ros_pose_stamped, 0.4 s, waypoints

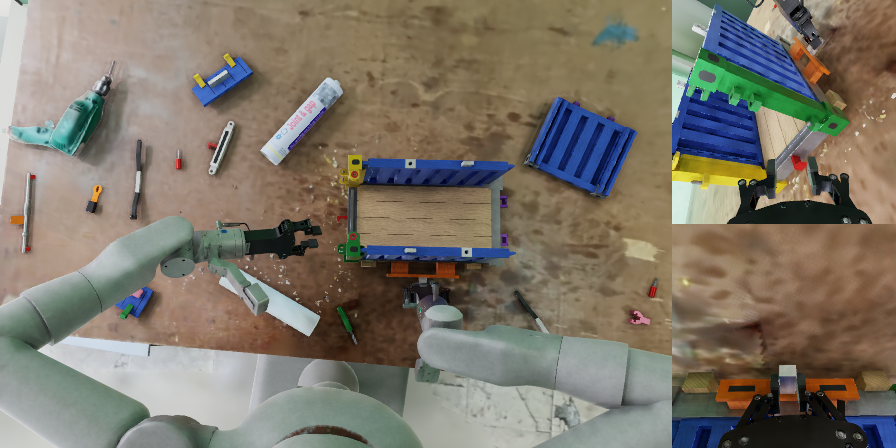R 293 -142 50, 30 1 -96, -16 99 -4, 16. L 352 95 106, 26 -91 -33, -60 11 -79, 31. Camera 265 32 1150, 12 2 -99, 16 -99 0
right_pose: {position: {x: 0.2927, y: -0.1424, z: 0.0502}, orientation: {x: -0.082, y: 0.985, z: -0.008, w: 0.149}}
right_gripper: {position: 0.0162}
left_pose: {position: {x: 0.3524, y: 0.0948, z: 0.1064}, orientation: {x: 0.341, y: -0.742, z: 0.571, w: 0.085}}
left_gripper: {position: 0.0308}

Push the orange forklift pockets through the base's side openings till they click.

right_pose: {position: {x: 0.2910, y: -0.1435, z: 0.0510}, orientation: {x: -0.082, y: 0.987, z: -0.008, w: 0.140}}
right_gripper: {position: 0.0000}
left_pose: {position: {x: 0.3524, y: 0.0947, z: 0.1064}, orientation: {x: 0.341, y: -0.742, z: 0.571, w: 0.085}}
left_gripper: {position: 0.0316}
